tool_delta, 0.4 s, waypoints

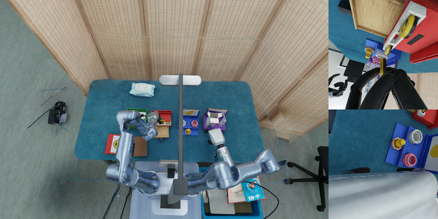R 290 1196 428, -43 87 25, -24 -37 90, 46, tips -10 93 121, -25 129 143, -25 80 84, -39 82 69, -57 80 62. L -18 1254 567, 78 63 4, -23 22 95, 9, tips 23 96 107, 54 105 135, 46 80 85, 53 84 62, 67 80 48. Camera 1366, 0 88 47, 100 0 0

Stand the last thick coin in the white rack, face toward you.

R500500500500500500507t500500499i500499500 L510513507502511534491t500500500i500500500
